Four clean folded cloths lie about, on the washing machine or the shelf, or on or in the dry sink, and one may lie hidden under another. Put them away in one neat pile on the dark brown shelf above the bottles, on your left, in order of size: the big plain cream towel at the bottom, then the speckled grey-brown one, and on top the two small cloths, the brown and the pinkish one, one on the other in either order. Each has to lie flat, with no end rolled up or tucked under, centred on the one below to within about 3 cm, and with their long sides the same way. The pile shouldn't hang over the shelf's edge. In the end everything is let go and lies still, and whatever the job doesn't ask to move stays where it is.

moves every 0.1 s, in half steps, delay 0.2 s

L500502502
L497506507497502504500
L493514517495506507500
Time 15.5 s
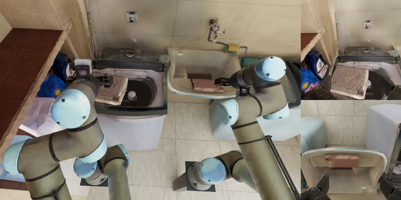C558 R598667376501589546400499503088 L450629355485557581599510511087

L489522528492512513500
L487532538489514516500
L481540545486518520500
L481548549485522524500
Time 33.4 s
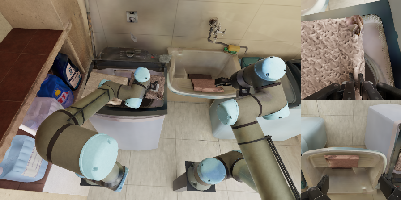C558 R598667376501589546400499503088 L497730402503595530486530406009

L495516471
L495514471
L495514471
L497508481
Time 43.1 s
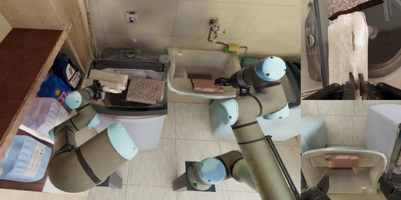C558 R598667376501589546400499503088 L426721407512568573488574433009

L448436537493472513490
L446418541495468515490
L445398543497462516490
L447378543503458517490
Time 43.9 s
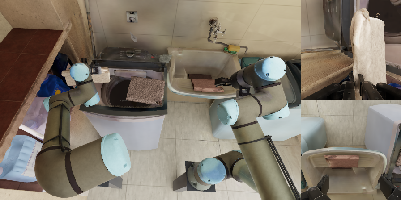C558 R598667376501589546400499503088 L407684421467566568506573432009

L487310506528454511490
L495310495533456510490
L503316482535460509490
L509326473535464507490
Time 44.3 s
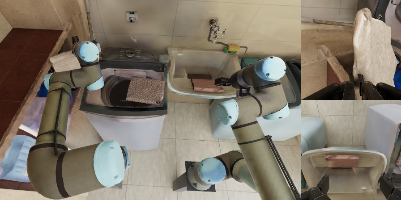C558 R598667376501589546400499503088 L404654423445553565516583446009

L512344468534468504490
L513366466530472504490
L512390468526478503490
L509418473520484502490
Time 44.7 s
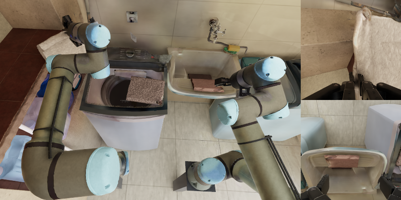C558 R598667376501589546400499503088 L405623418429537560522593470009

L507452483512492500490
L503480494
hold
hold
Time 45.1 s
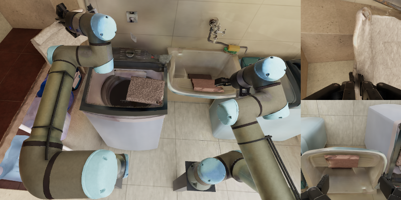C558 R598667376501589546400499503088 L406609414423529557523596483009

hold
hold
hold
hold
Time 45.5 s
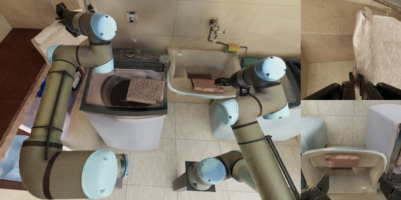C558 R598667376501589546400499503088 L406609414423529557523596483009

hold
hold
hold
hold
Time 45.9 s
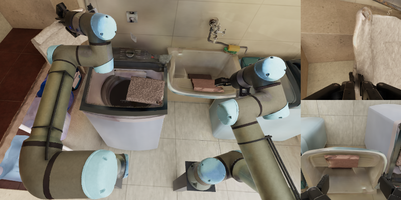C558 R598667376501589546400499503088 L407609414423529557523596483009

hold
hold
hold
hold
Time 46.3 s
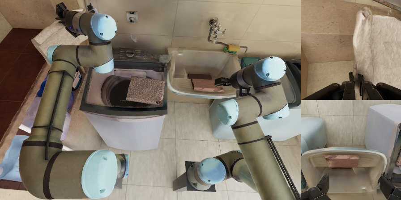C558 R598667376501589546400499503088 L407609414423529557523596483009

hold
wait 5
L482496511500496500490
L431486542500486502490
L351474580502472502490
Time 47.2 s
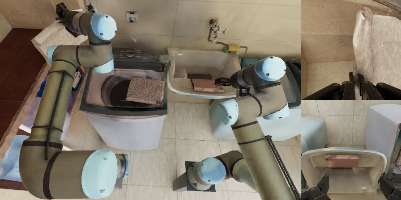C558 R598667376501589546400499503088 L406609414423529557523596483009

L267472605501458504490
L196482601502450502490
L287496562500466502490
L261506536502466502490
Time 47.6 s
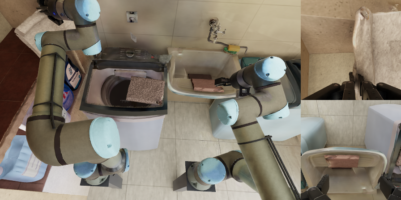C558 R598667376501589546400499503088 L377604428414527542525596488009

L229516512501462504490
L255516507501466504490
L285526484500472502491
L312526471500476502490
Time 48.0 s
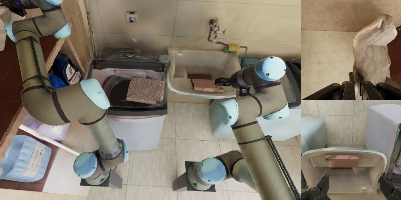C558 R598667376501589546400499503088 L329606435405526520525597495009

L305526463500474502491
L414516480500488502491
L479506494
hold
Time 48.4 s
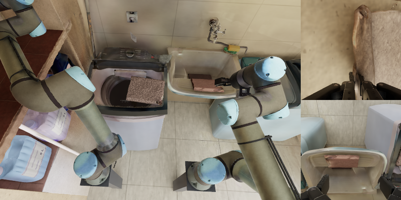C558 R598667376501589546400499503088 L296610430403524506524597499009

hold
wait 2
L504504501498500498490
L515516509500504492490
L532534516499506482490
